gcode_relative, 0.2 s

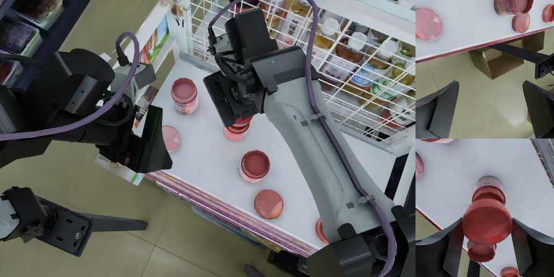R 359 -5 129, 21 27 -94, 75 -66 -3, 59. L 198 111 200, 34 -55 -76, -15 -84 53, 87. Camera 114 -30 732, 26 10 -96, 36 -93 0

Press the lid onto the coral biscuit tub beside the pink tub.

T1 G91 G1 X-0.3 Y-0.4 Z1.1 A0.1 B0.2 C0.0 S19.0
T2 G91 G1 X0.6 Y1.0 Z-0.4 A0.3 B-0.1 C0.0 S87.0
